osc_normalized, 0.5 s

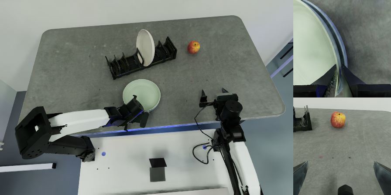R 237 -301 100, 96 1 -29, 2 -100 1, 94. L 190 82 39, 52 -23 -82, -74 35 -57, 6. Camera -157 38 831, 46 -2 -89, -7 -100 -1

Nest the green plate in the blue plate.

[0.000, 0.000, 0.000, 0.000, 0.000, 0.000, -1.00, -0.017, 0.012, 0.028, -0.003, -0.004, -0.006, 0.56]
